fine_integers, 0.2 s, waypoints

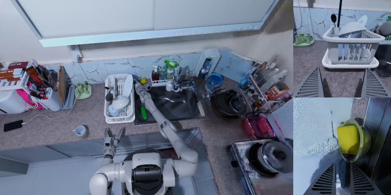R 849 82 238, 85 30 -44, -41 -16 -90, 39. L 345 248 292, 94 -2 -34, -2 -100 2, 119. Camera -91 -2 1462, 52 -2 -85, -4 -100 -1
84905,8180,23786,-17344,12167,-7689,3855,34517,24807,29197,25480,-59,17949,11913

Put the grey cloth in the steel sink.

85122,8632,24168,-17292,12046,-7584,3972,34517,24807,29197,25480,-59,17949,11833
